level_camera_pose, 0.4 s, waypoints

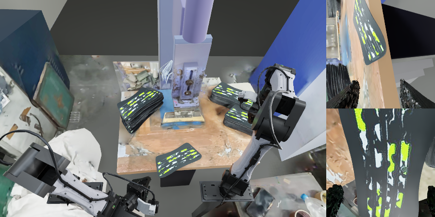R 420 749 488, -5 100 -8, 50 10 86, 93. L -59 814 199, 53 47 71, -11 86 -49, 46. Camera 853, 0 82 57, 100 0 0
R605687372495600492550510586093 L485704300553547571489586451046

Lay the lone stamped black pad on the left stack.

R604689371494599489549513586094 L489705301564542564471591470045
